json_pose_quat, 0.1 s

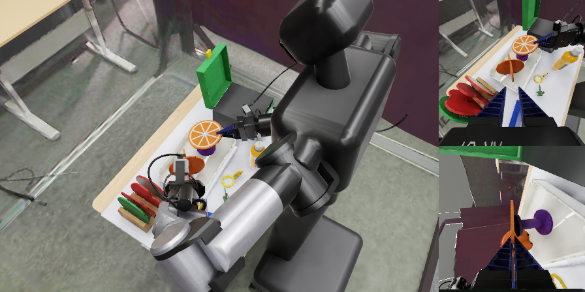R 347 -58 118, 85 48 -23, -20 -11 -97, 6. L 304 210 203, 44 -63 -64, -82 -57 0, 30. Camera -57 585 1182, 29 -47 -84, -85 -53 0
{"right": {"position": [0.347, -0.058, 0.118], "rotation": [0.537, -0.676, 0.397, -0.312], "gripper": 0.006}, "left": {"position": [0.304, 0.210, 0.203], "rotation": [0.198, 0.803, -0.420, 0.374], "gripper": 0.030}}

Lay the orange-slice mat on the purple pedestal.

{"right": {"position": [0.348, -0.057, 0.113], "rotation": [0.539, -0.676, 0.395, -0.310], "gripper": 0.028}, "left": {"position": [0.296, 0.204, 0.195], "rotation": [0.195, 0.807, -0.425, 0.362]}}
